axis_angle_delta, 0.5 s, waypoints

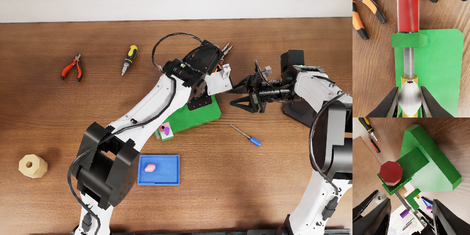R 407 -136 90, 12 85 -51, -54 -37 -75, 43. L 409 -34 117, 32 -18 -93, -92 -29 -26, 21. Camera 39 34 883, 36 0 -93, -2 -100 -1

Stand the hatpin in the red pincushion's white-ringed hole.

right position: -4.5 -4.0 0.1; rotation: -0.43 -0.76 0.48 40.2; gripper: 4.4
left position: 0.0 0.0 0.0; gripper: 0.7
